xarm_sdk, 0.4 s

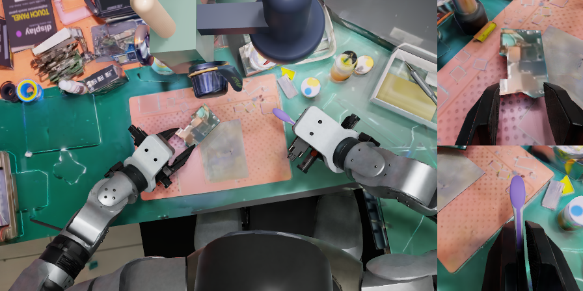R 207 -40 61, 41 59 -70, 81 -59 -2, 7. L 189 156 32, 56 -57 -60, -72 -70 -1, 35. Camera 154 -12 865, 3 13 -99, 0 -99 -13
right.set_servo_cartesian([206.9, -40.1, 60.8, -178.7, -45.8, 53.0])
right.set_gripper_position(74)
left.set_servo_cartesian([189.3, 155.7, 31.6, -178.8, -53.0, -46.9])
left.set_gripper_position(361)

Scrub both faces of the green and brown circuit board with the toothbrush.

right.set_servo_cartesian([206.5, -40.1, 60.5, -178.6, -45.8, 52.9])
right.set_gripper_position(0)
left.set_servo_cartesian([191.3, 122.7, 35.5, -178.4, -53.8, -46.7])
left.set_gripper_position(0)
